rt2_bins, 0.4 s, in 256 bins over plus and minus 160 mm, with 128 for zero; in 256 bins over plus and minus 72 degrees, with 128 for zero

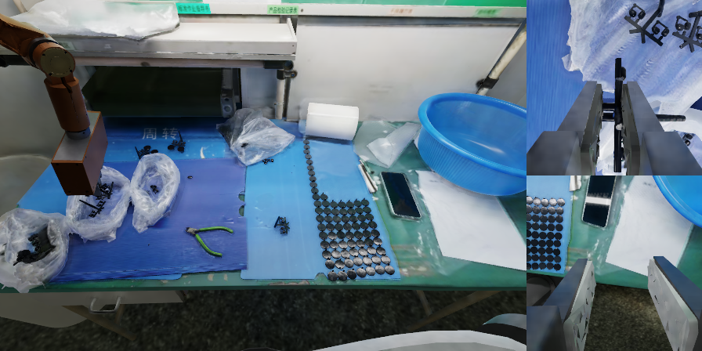R 372 -525 432, 19 -1 -98, 0 -100 1, 23. L 529 288 140, -3 22 -97, 100 6 -2, 7. Base. Head -10 48. Camera 118 -9 582, 66 -13 -74, -17 -99 2

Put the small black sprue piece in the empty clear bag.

0 128 128 128 128 128 128 188 160 164 132 131 127 95 255 128 128 128 128 128
